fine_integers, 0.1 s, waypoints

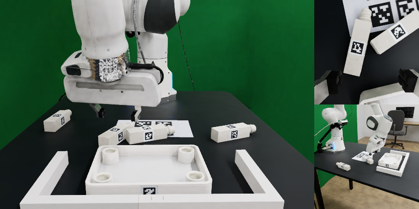R 423 -107 89, -35 9 -93, 25 97 0, 67. Camera 1016 -68 279, -96 8 -28, 8 100 1
42350,-10704,8869,-3566,-27534,-663,6685

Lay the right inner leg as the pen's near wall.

39723,-12386,8892,-6119,-26702,-1333,6554
